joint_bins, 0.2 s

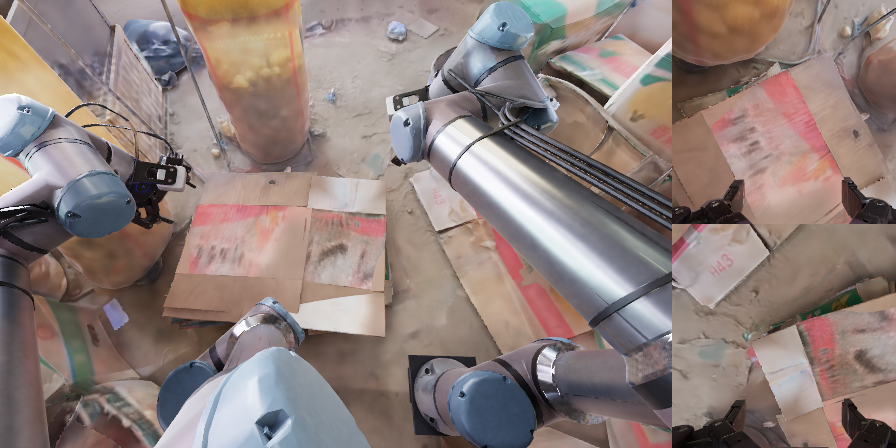R joints -70 -92 -107 -60 103 -45, 529 -136 418, 10 28 -95, -92 40 2, 87. L joints -44 -70 -125 -71 78 165, 378 370 402, 19 -10 -98, 86 -47 22, 88. Camera 82 0 945, 42 3 -91, 3 -100 -1

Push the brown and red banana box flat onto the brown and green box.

128 128 128 128 128 128 254 128 128 128 128 128 128 254
